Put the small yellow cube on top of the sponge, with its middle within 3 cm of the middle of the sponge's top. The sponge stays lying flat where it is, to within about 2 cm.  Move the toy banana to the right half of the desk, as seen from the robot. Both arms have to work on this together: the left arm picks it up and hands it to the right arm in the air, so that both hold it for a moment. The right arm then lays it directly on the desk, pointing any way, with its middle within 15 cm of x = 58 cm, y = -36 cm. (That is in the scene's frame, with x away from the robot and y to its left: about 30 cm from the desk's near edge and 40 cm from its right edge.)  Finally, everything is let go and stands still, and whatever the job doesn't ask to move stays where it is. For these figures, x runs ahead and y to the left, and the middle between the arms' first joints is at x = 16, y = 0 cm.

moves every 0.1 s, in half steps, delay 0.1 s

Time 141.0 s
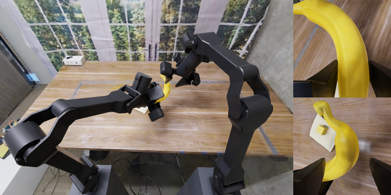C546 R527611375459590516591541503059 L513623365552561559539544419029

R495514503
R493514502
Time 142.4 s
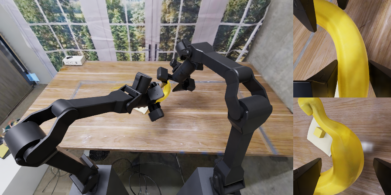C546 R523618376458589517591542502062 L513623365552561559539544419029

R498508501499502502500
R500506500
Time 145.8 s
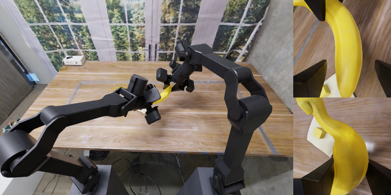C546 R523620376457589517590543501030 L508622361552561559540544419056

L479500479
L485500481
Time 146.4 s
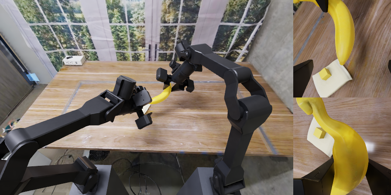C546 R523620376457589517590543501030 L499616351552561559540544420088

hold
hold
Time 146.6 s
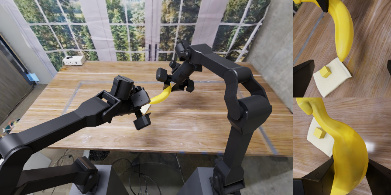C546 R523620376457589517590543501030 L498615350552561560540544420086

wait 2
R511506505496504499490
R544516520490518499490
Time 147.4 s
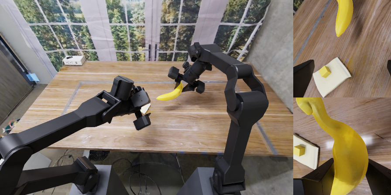C546 R543627384462592514587540471030 L498616350552561559540544420086

R694568509458570506490
R690566489460570509490
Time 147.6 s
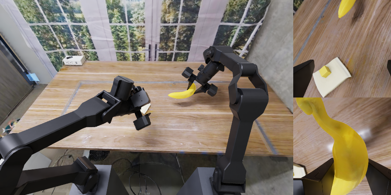C546 R561633386464593509576535445030 L498616350552561559540544420086

R673560473462566509490
R645550465468556509490
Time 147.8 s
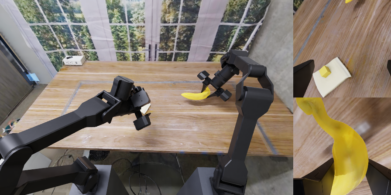C546 R580640385463593506559528424030 L498616350552561559540544420086

R609540464476544509490
R564524476486526506490
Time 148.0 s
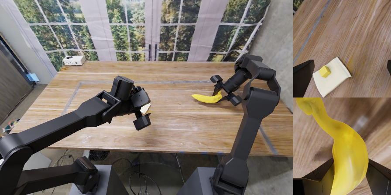C546 R594645381461592503543521412030 L498616350552561559540544420086

R524510491493510502490
hold
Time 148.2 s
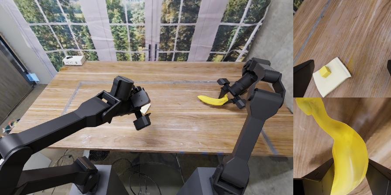C546 R600647379460592502536518408030 L498616350552561559540544420086

hold
hold
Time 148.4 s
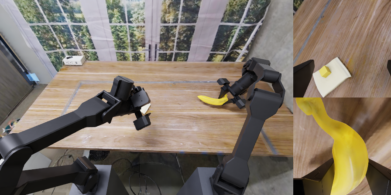C546 R600647380460592502536518408030 L498616350552561559540544420086

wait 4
R500512500
R500524500
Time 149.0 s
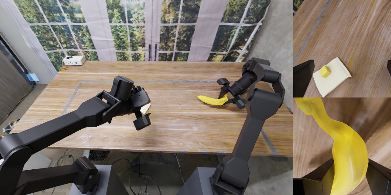C546 R600647379460592502536517408030 L498616350552561559540544420086

R500530500
R501528502502500501490
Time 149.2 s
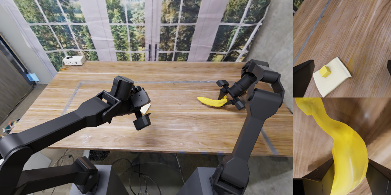C546 R599650379460592501536517408030 L498616350552561559540544420086

R500518500
R500508500502500501528
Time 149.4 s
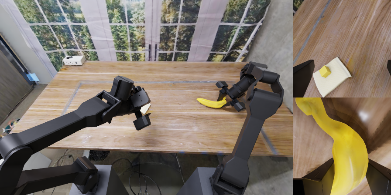C546 R600652379460592502536517408030 L498616350552561559540544420086

R500502500500500500528
R500498500500500500526
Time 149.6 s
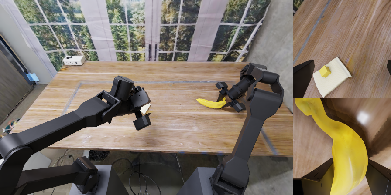C546 R600653379460592502536518408041 L498616350552561559540544420086

R499498502500500500505
hold
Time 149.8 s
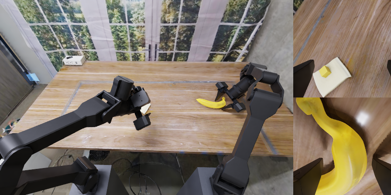C546 R600653379460592502536518408058 L498616350552561559540544420086

hold
hold
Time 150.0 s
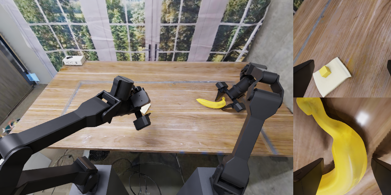C546 R600653380460592502535518408057 L498616350552561559540544420086

hold
R498458493500500500530
R495416488500500500530
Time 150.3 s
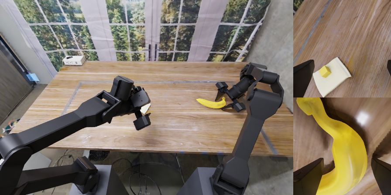C546 R600652379460592502535518408063 L498616350552561559540544420086

R488398465502500501517
R480406442
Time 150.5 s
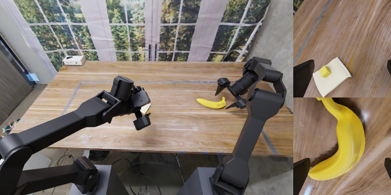C546 R599643378460592502535518408088 L498616350552561559540544420086

R486448458
R496482486
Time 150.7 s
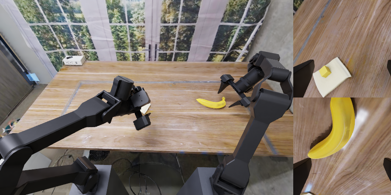C546 R597634372460591503535518408086 L498616350552561559540544420086

hold
hold
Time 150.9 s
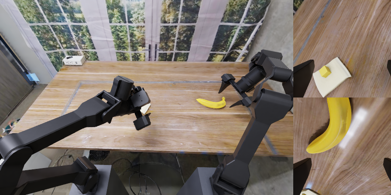C546 R597633371459591502535518408086 L498616350552561559540544420086

hold
hold
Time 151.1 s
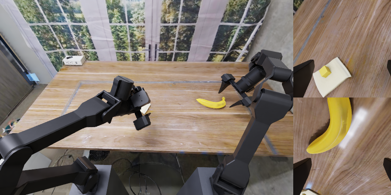C546 R597633371459591502535518408086 L498616350552561559540544420086

hold
hold
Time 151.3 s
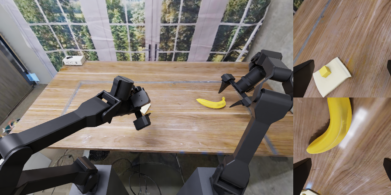C546 R597633371459591502535518408086 L498616350552561559540544420086

hold
hold
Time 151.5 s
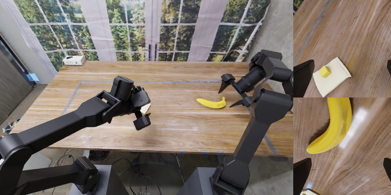C546 R597633371459591502535518408086 L498616350552561559540544420086

hold
hold
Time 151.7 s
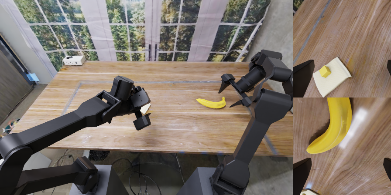C546 R597633371459591502535518408086 L498616350552561559540544420086

hold
hold
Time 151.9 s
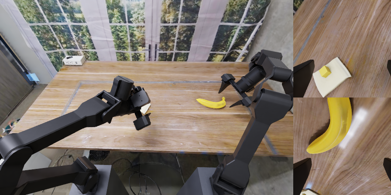C546 R597633371459591502535518408086 L498616350552561559540544420086

hold
hold
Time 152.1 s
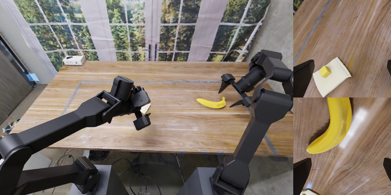C546 R597633371459591502535518408086 L498616350552561559540544420086

done
